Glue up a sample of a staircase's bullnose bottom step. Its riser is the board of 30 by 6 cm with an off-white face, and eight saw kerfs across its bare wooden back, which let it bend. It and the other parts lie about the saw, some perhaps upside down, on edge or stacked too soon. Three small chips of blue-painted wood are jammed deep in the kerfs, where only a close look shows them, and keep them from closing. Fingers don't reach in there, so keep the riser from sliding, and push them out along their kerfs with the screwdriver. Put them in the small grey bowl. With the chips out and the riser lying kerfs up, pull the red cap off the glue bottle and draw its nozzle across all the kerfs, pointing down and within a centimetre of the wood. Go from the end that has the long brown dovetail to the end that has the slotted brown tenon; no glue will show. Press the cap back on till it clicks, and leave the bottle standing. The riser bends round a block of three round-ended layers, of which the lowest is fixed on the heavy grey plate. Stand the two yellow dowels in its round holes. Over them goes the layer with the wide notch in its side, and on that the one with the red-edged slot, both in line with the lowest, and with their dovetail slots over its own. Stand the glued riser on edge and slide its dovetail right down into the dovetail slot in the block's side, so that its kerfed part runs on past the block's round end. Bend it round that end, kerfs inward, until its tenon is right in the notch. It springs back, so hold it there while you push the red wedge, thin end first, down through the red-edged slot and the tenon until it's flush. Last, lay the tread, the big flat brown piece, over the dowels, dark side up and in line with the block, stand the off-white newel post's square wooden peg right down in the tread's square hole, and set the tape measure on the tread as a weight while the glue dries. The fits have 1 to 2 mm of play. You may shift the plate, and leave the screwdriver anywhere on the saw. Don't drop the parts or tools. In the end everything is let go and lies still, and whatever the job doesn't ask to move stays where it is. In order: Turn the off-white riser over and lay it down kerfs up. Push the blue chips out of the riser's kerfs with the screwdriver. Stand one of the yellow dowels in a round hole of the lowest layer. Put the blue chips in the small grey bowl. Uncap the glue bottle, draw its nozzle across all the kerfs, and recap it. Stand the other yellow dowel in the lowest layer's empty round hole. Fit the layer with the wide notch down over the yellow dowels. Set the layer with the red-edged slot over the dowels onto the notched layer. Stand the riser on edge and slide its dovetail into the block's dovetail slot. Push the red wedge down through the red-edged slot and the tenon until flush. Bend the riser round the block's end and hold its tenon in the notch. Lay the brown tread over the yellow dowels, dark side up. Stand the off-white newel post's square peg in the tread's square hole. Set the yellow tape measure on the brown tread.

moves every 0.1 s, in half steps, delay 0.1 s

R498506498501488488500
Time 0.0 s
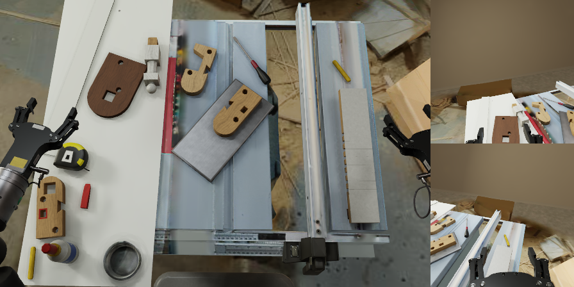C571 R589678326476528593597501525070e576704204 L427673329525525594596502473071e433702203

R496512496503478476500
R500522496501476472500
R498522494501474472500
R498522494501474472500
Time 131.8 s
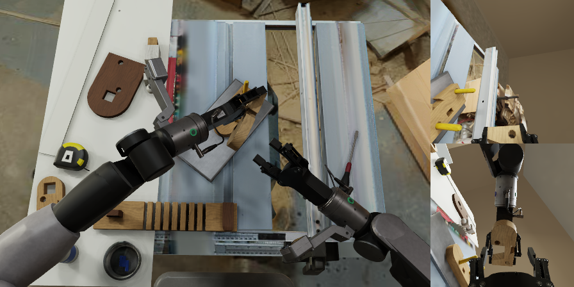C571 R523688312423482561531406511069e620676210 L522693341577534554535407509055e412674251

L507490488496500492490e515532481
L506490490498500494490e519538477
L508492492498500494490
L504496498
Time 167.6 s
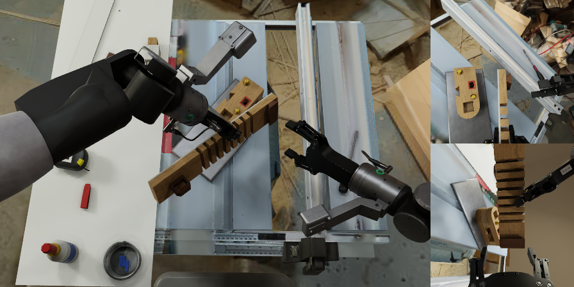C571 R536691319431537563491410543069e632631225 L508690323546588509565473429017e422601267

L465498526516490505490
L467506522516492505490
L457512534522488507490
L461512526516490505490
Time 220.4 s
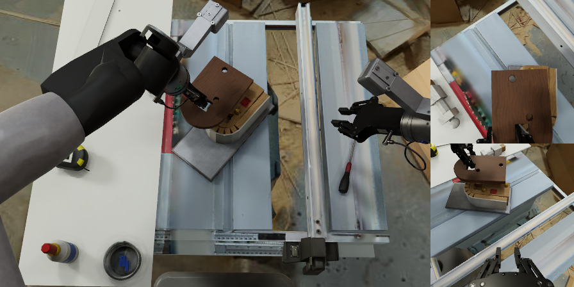C571 R561692329445575537557500582022e628623233 L489704347517596521581499441040e431611275

L532500497502504500490
L528504497
L522504495
L520504497
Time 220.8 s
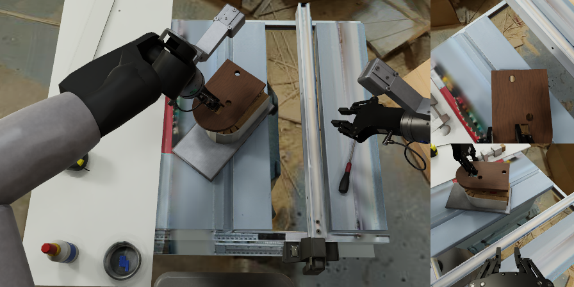C571 R561692329445575537557500582022e628623233 L495705346517596522579500439040e434611276

L518502497500502498490
L516502497
L514502499500502500490
L516502499
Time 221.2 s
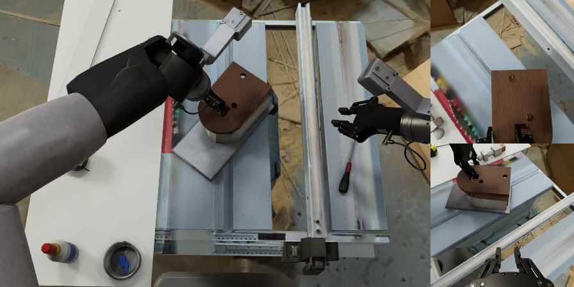C571 R561692329445575537557500582022e628623233 L498706345517596521579499438040e436612276

L512502499
L506500500
hold
hold
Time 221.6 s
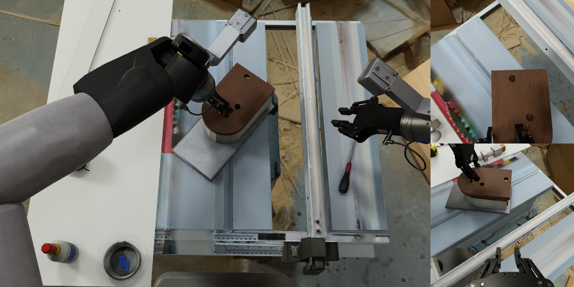C571 R561692329445575537557500582022e628623233 L500706345517596521578499438040e437612277

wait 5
L500504502500502500490
L500510502500504500490
L500516500
L500516498
L498516498
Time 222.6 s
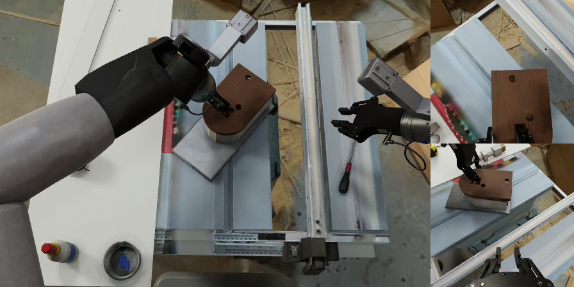C571 R561692329445575537557500582022e628623233 L500708345518596521577499437040e438613277

L498516500
L498518500
L498516498
L498510498
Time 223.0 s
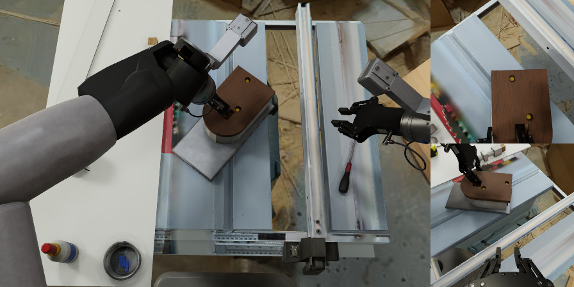C571 R561692329445575537557500582022e628623233 L500711345518596521577499437040e438615278

L498506498
hold
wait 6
L498502498500500500514
L500502500500500500512
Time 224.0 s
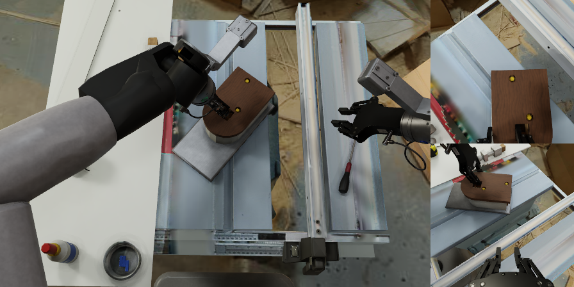C571 R561692329445575537557500582022e628623233 L500711345518596521577499437040e438615278

L500502500500500500510
hold
hold
hold
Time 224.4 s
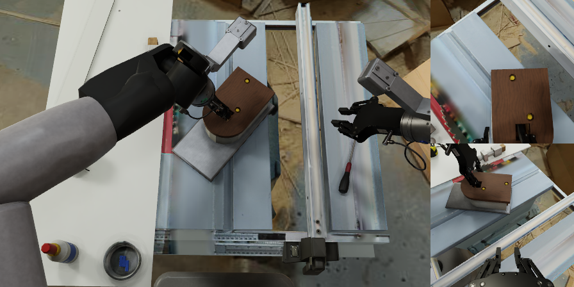C571 R561692329445575537557500582022e628623233 L500712345518596521577499437050e438615277

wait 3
L496468498
L492438496
L473440519508488498500
L454460540516476495500
L461484528510482498500
